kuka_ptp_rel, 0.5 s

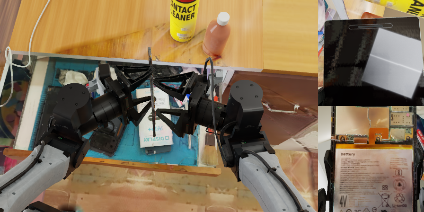R joints 13 79 32 29 -58 92, 292 -5 194, 29 94 -16, -34 -6 -94, 98. L joints -16 77 25 40 34 -100, 324 25 178, 62 -77 -18, 34 5 94, 95. Camera 61 -23 823, 32 3 -95, 9 -100 0

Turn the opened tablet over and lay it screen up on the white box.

R: PTP_REL {A1 -14.09, A2 1.75, A3 16.26, A4 -40.11, A5 -7.62, A6 -35.27}
L: PTP_REL {A1 -0.80, A2 -3.22, A3 6.24, A4 -18.70, A5 -2.53, A6 10.39}
L: GRIP(54.3)
